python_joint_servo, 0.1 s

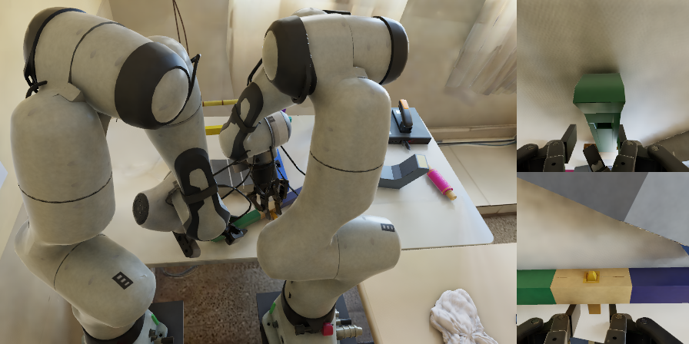R joints -1 15 8 -144 -15 129 -6, 315 -187 24, -45 -22 -87, 44 -90 0, 34. L joints -39 11 1 -162 -148 140 -5, 279 -79 23, 31 -64 -70, 90 43 0, 48. Camera -317 -1 922, 66 -13 -74, -12 -99 7
right.servo_j([-0.013, 0.270, 0.144, -2.522, -0.255, 2.253, -0.101])
right.gripper.move(0.034)
left.servo_j([-0.680, 0.189, 0.025, -2.824, -2.591, 2.443, -0.093])
left.gripper.move(0.048)

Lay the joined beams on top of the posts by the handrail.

right.servo_j([-0.021, 0.262, 0.146, -2.541, -0.256, 2.261, -0.110])
left.servo_j([-0.672, 0.186, 0.036, -2.825, -2.599, 2.442, -0.095])
